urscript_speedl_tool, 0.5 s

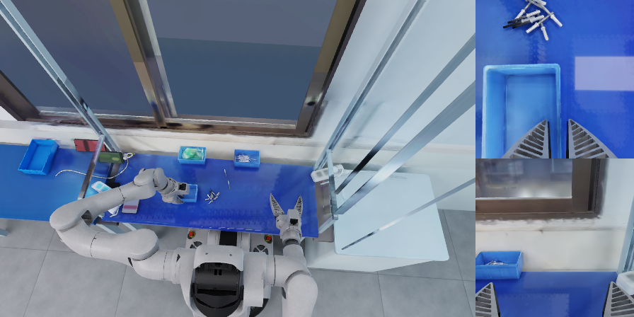R 234 1219 438, 3 39 92, 100 2 -4, 119. L -263 1371 479, 18 98 6, -4 7 -100, 18. Camera 1415, 1 89 46, 100 -1 0

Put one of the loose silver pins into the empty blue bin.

speedl(in_tool([0.000, 0.000, 0.000, 0.00, 0.00, 0.00]), a=5) # right
rq_move(2) # right
speedl(in_tool([0.034, -0.024, -0.068, -0.02, -0.01, 0.13]), a=5) # left
rq_move(211) # left
